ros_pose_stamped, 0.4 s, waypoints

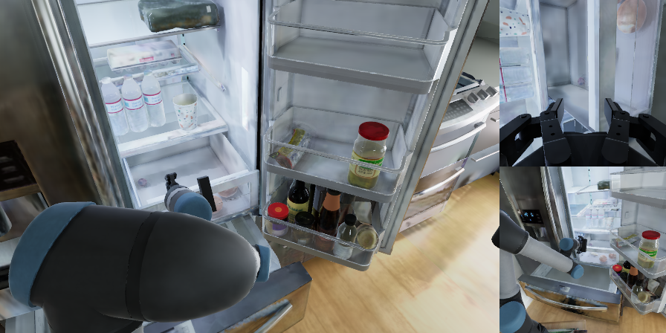R 626 -121 474, 84 -1 -54, -54 2 -84, 50. Camera -122 1 1172, 69 -34 -63, -43 -90 0
pose: {position: {x: 0.6261, y: -0.1208, z: 0.4741}, orientation: {x: -0.614, y: 0.628, z: -0.337, w: 0.339}}
gripper: {position: 0.0498}

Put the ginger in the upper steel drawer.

pose: {position: {x: 0.7313, y: -0.1446, z: 0.4968}, orientation: {x: -0.645, y: 0.738, z: -0.139, w: 0.138}}
gripper: {position: 0.0538}
